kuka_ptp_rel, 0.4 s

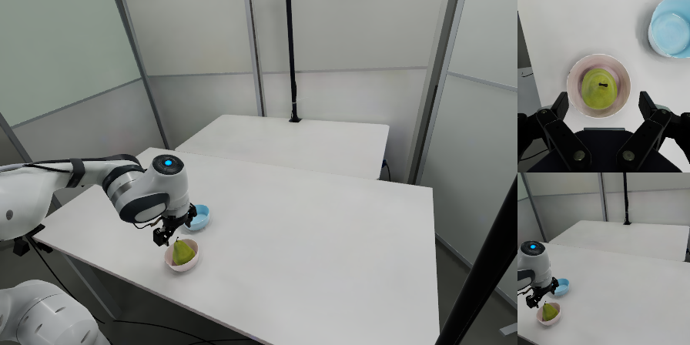R joints 0 -34 -13 -156 18 123 -103, 361 0 133, 9 38 -92, 99 -14 4, 88. Camera -7 -619 755, 68 48 -55, 50 -86 -13

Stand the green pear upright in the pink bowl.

PTP_REL {A1 0.15, A2 -0.21, A3 -0.31, A4 0.00, A5 0.04, A6 -0.04, A7 -0.24}
GRIP(88.2)
